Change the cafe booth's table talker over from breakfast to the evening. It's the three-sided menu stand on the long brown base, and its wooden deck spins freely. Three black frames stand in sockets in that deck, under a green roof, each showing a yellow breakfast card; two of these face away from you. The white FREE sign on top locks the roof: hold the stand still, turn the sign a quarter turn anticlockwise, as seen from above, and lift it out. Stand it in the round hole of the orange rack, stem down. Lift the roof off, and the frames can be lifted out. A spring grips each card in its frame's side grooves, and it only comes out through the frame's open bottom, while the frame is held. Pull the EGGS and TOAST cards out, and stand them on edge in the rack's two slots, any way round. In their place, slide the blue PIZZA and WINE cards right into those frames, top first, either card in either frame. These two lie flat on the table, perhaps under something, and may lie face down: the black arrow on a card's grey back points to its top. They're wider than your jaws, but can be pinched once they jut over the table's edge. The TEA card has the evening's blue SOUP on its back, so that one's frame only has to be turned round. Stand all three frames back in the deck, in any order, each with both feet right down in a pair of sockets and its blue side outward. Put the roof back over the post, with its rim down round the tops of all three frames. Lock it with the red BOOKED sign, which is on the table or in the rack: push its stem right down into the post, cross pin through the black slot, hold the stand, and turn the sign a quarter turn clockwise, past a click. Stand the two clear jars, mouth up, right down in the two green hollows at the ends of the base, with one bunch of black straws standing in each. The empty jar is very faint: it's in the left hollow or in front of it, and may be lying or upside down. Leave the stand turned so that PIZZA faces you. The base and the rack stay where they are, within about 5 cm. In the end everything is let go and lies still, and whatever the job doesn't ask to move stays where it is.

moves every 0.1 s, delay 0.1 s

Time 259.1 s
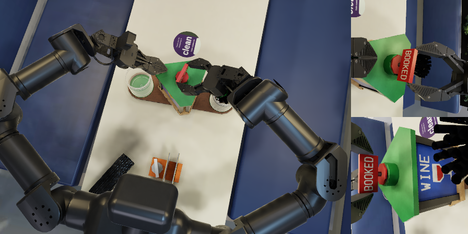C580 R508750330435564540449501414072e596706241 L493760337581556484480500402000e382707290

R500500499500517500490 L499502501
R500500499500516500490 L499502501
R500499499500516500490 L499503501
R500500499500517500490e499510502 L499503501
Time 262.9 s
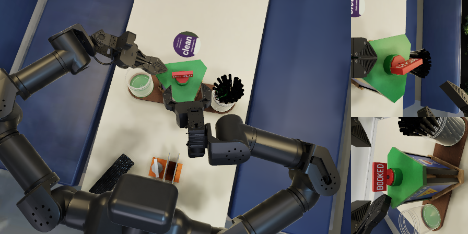C580 R511740317495565576400502493094e594711244 L493760337581556485482500402000e381707289

R511479488e511482484 L497502494500494501500
R506489496 L498502493500492501500
R501498499 L497502493500489501500
L497502490500489501500
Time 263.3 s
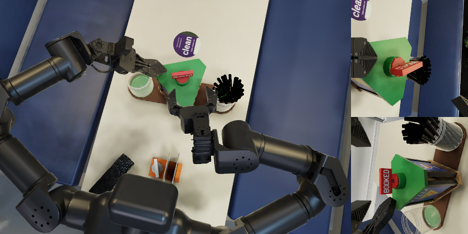C580 R514734313496565576400502493094e597706240 L492760335582556498497500400000e375707285

L497502490500490501500
Re503492495 L498502490500489501500
Re503491495 L499502491500489501500
R502499500 L499502490500489501500
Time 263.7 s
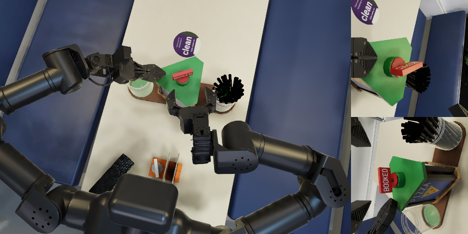C580 R514734313496565576400502493094e597705239 L491760333582557512514500401000e369707280

L499502490500489500500
L499502489500490500500
L500502489499490501500
L500502490499490501500
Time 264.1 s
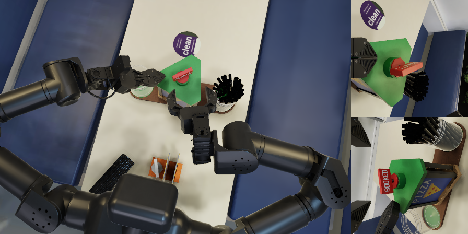C580 R514734313496564576400502493094e598703239 L491760330579556524529500404000e365708276

Re502493496 L501502490500491501500
Re502493496 L501502492500494501500
L501502492500494501500
L501502492500492501500
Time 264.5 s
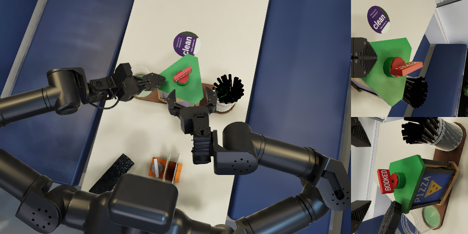C580 R514734313496564576400502493094e598702238 L491760328575556535542501409000e364708275

L501502492499493500500
L501502494499497500500
L500502497
L500502498
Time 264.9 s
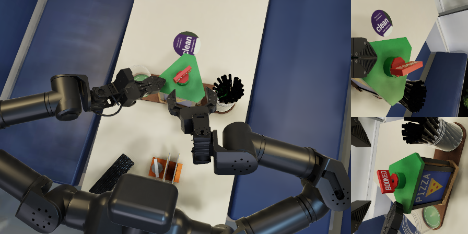C580 R514734313496564576400502493094e598702238 L491760326573556540548500412000e363708274

L500502498
L500502498
L500502498
L500502498
L500502498
L497493497
L494483496
L483479493499500502500
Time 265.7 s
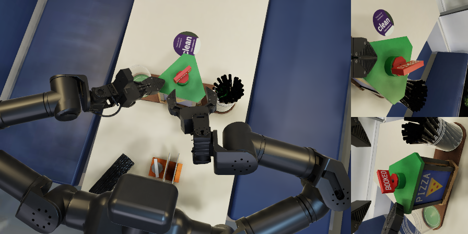C580 R514734313496564576400502493094e598702238 L489760325571559538548499412000e362708272

L475477491499500502500
L477481492499499501500
L481493487496498504540
L481504479493498508540
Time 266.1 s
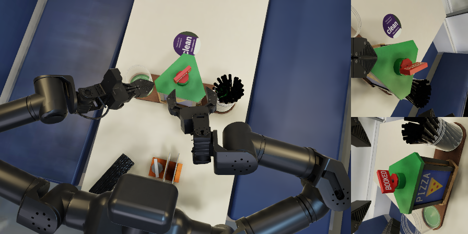C580 R514734313496564576400502493094e598702238 L480756321568563536549497413003e357708267

L483505482494498507540
L483506483494498507540
L481509480492498509540
L485507482493498507539
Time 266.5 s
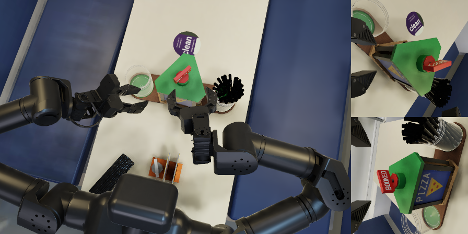C580 R514734313496564576400502493094e598702238 L471762310557578527552491415062e356707264

L486507484494498507525
L483512480492497509512
L485511482493498508500
L487512481493498507500
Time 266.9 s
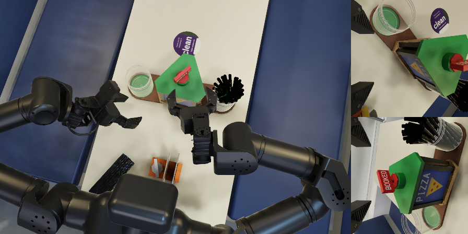C580 R514734313496564576400502493094e598702238 L464767302548586520556489418086e356706265

L487514478492497508500
L488515478492498508500
L490516477492498508500
L490517475492498509500
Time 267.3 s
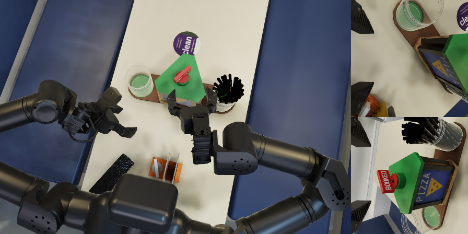C580 R514734313496564576400502493094e598702238 L459774292536592511560486421087e357706266

L491518473491498509500
L492519473491498508500
L493520472492498508500
L494520471492498508500
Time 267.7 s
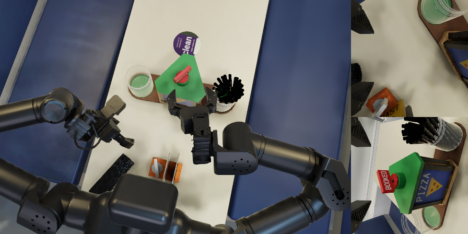C580 R514734313496564576400502493094e598702238 L454783280522597498565484426087e359706269

L497512482495499505500
L497513482495499505500
L496517477493498506500
L495519472492498507500
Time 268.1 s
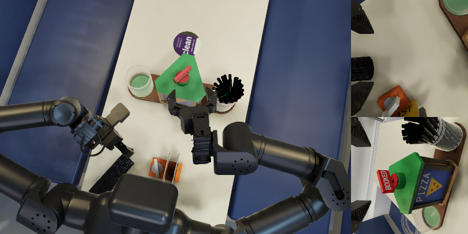C580 R514734313496564576400502493094e598702238 L452788272515598491568483429087e361706272

L497513482495498505500
L497510485496499504500
L497510486496499504500
L498509487496499504500
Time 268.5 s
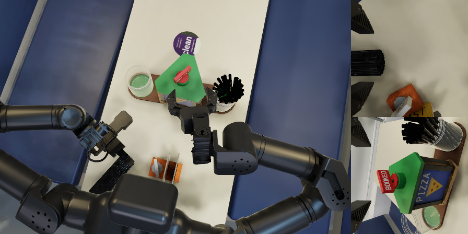C580 R514734313496564576400502493094e598702238 L450794264508598483571482432087e364707275

L499507490497499503500
L499506492498499503500
L499504494
L500504495499500502500
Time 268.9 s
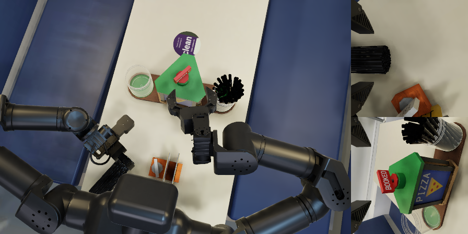C580 R514734313496564576400502493094e598702238 L449797259504598478572482433087e366707277

L500504496
L500504496499499502500
L500503496499499502500
L500502498
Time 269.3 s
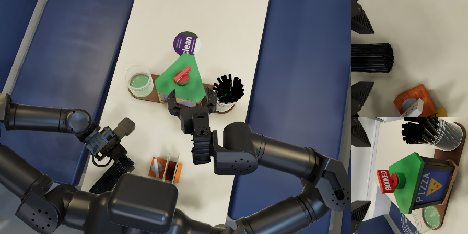C580 R514734313496564576400502493094e598702238 L448799257501597476573483434087e367708278

hold
L501499502
L501499503
L502499503
L502499503
L502499503
L502499503
L502499503
L501499502
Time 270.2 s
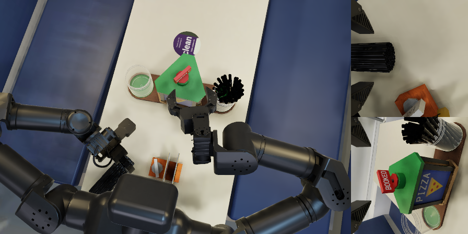C580 R514734313496564576400502493094e598702238 L448799256501597475573483434087e368708279

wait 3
L500508499
L500516496500501499500
L499518492
L499516493
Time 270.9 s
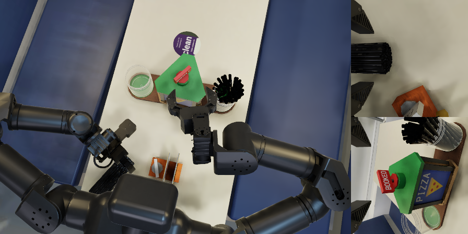C580 R514734313496564576400502493094e598702238 L449803256501597477573483433087e368709279

L499514495
L499508496
L499506496499501500500
L499507497
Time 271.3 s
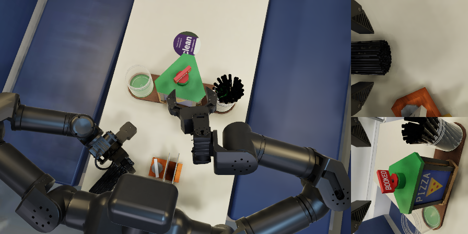C580 R514734313496564576400502493094e598702238 L448807254501597476572483433087e369712280

L499509497
L499509497
L499508497
L499507497
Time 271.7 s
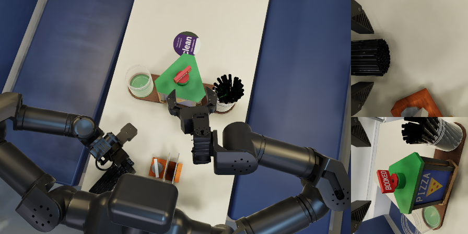C580 R514734313496564576400502493094e598702238 L448810253501597476572483433087e369713281

L499504498499500500460
L499502499499500500460
L500501499500500500460
L500501499500500500474
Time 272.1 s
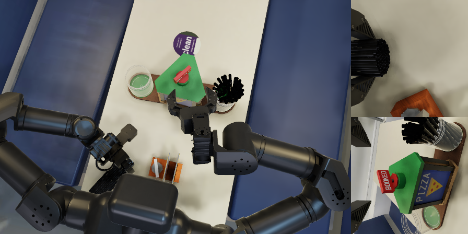C580 R514734313496564576400502493094e598702238 L448811253501597476572482433066e369713281

L499502500500500500474
L499502500500500500475
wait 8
L499486500
L500470501
L504458511503502496490
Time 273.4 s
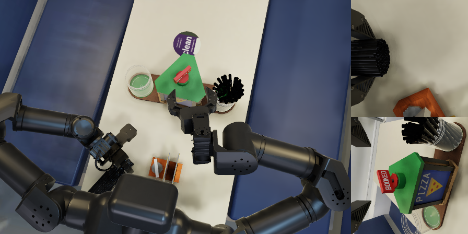C580 R514734313496564576400502493094e598702238 L448805252501597475572482433066e367711279

L505454520506503492490
L507452527509503489490
L508451531510503488490
L508450532510503487490
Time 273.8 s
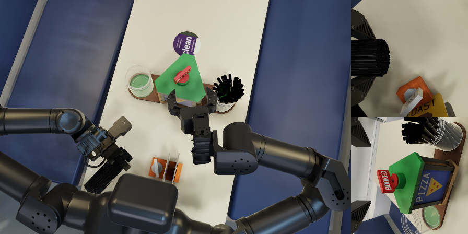C580 R514734313496564576400502493094e598702238 L450786261513598483566479428066e361706271

L508450533510502487490
L509451534510502487490
L509451535510502486490
L509452537511503485490
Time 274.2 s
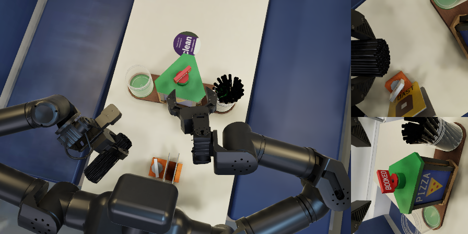C580 R514734313496564576400502493094e598702238 L453769271528596493559477423066e356705264

L508454539511503485490
L508456539511503485490
L508458540512503484490
L508462539512503484490
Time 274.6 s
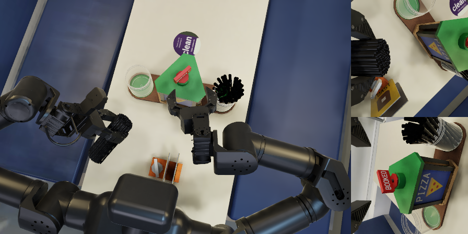C580 R514734313496564576400502493094e598702238 L457750288551586506548477415065e353705259

L508464538511503484490
L508467536511503484490
L507470536511503484490
L507475533509503485490
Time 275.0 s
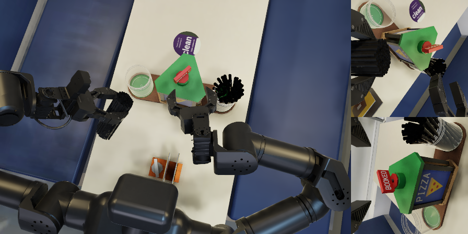C580 R514734313496564576400502493094e598702238 L460738302568572515540481410065e351707255

L507480530508504486490
L504488521506502491490
L504493522506502490490
L507491529508504487490
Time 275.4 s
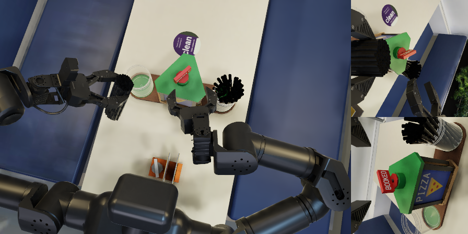C580 R514734313496564576400502493094e598702238 L463729313580556520533486406065e350711253

L503498520504502491490
L503501522504502491490
L506498529508503487490
L503504522504502491490
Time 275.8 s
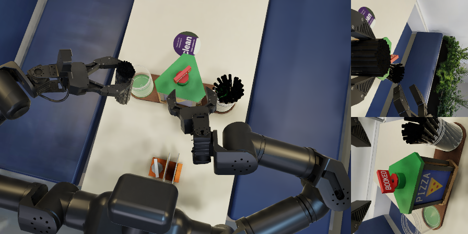C580 R514734313496564576400502493094e598702238 L466725324589540521526492404065e350713252

L502507517503502493490
L504503519505502492490
L503507519504501493490
L502506515503501495490
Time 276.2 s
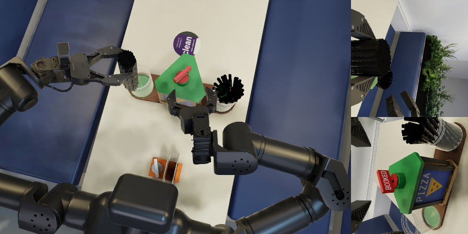C580 R514734313496564576400502493094e598702238 L468726332594527521523497403065e351714255

L501508511502501496490
L500510508501501497490
L500511506501501498490
L501509506
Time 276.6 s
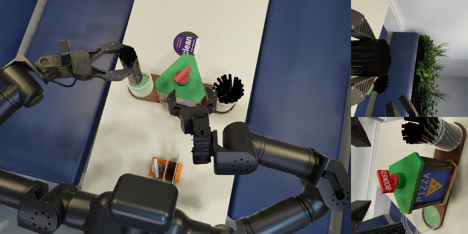C580 R514734313496564576400502493094e598702238 L469728336596520521521499402065e352714258

L501509505501501498490
L500508505
L500509505500500499490
L500505502
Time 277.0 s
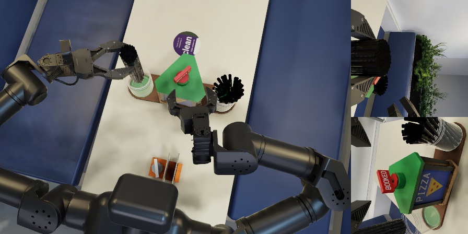C580 R514734313496564576400502493094e598702238 L469730338596517520520500402065e353714260

L500504500
L499502501
L499502501
L499502501
L500502500
L500502500
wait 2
L499510500
L499517501
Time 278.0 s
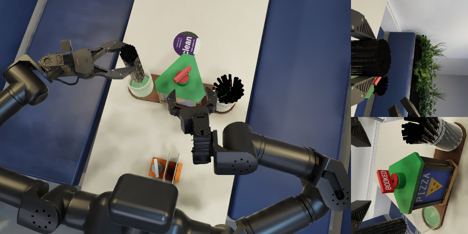C580 R514734313496564576400502493094e598702238 L469731338597517520520500402065e354714261

L498523502
L498522501
L499529501
L500536501
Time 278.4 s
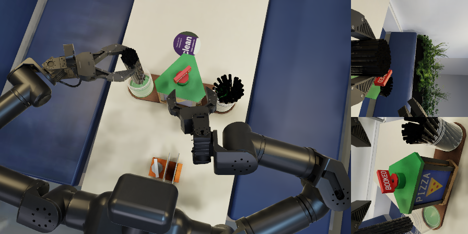C580 R514734313496564576400502493094e598702238 L469739338597517520520501402065e354715262

L499530500
L499530500
L499532501
L499530500
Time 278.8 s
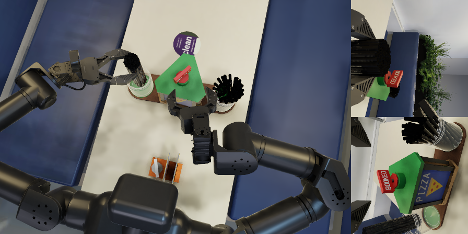C580 R514734313496564576400502493094e598702238 L469751338597516520520501402065e356717265

L499528500
L500525500
L499527500
L499519501
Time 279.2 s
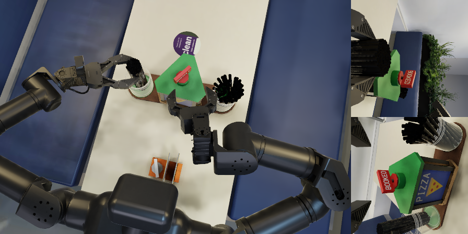C580 R514734313496564576400502493094e598702238 L469763338597517520520500402065e359720268

L499515501
L499513500
L499512500
L500510500
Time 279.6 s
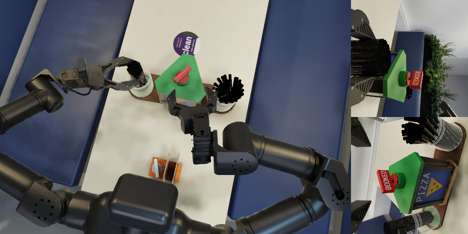C580 R514734313496564576400502493094e598702238 L468768338597517520520500402065e360721270

L500506501
L500506500
L499507500
L500509500
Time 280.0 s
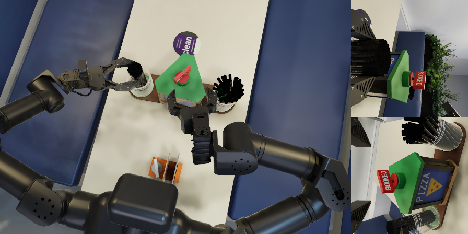C580 R514734313496564576400502493094e598702238 L468770338597517520520500402065e361722271

L500507500
L500504500
hold
hold
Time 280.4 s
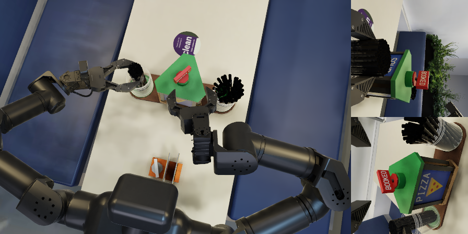C580 R514734313496564576400502493094e598702238 L468772338597517520520500402065e362723272

hold
L500503500
L500506500
L499505500500500500523
L499503500500500500523
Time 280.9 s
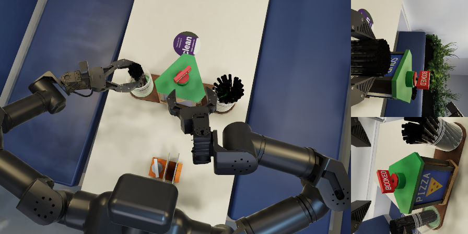C580 R514734313496564576400502493094e598702238 L469772338597516520520500402066e362723272

L499503500500500500519
L500501500500501500508
hold
hold
